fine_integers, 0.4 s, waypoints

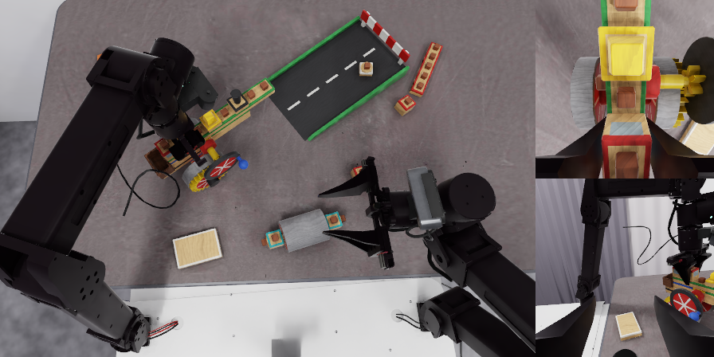R 175 -65 249, -1 100 3, 100 1 -9, 56. L 349 181 151, 7 -3 -100, -83 -55 -4, 31. Camera 76 32 765, 30 -1 -95, -5 -100 0
17546,-6502,24941,-12228,-11267,-11440,5595,34925,18087,15131,-27619,14818,-1147,3125

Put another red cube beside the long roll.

17597,-6533,24958,-12219,-11329,-11390,5596,33235,18668,14785,-27777,14732,35,0
